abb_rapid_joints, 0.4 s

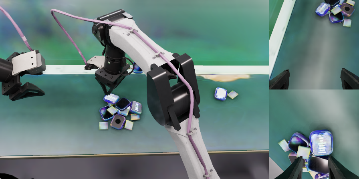R joints 30 143 131 -86 -14 -27, 366 28 72, -25 13 -96, 80 -54 -28, 33. L joints 17 104 81 -69 37 94, 342 231 150, 15 -59 -79, -97 -24 -1, 67. Camera -7 2 715, 50 -7 -86, -4 -100 6
T_ROB_R: MoveAbsJ [30.2,143.3,130.7,-86.4,-13.7,-27.1], vmax, fine, tool0;
T_ROB_R: g_MoveTo 32.7;
T_ROB_L: MoveAbsJ [17.2,104.4,81.1,-68.9,37.4,94.4], vmax, fine, tool0;
T_ROB_L: g_MoveTo 67.2;

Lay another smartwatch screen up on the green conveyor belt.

T_ROB_R: MoveAbsJ [30.1,142.1,130.6,-87.1,-13.5,-27.3], vmax, fine, tool0;
T_ROB_R: g_MoveTo 32.6;
T_ROB_L: g_MoveTo 67.9;
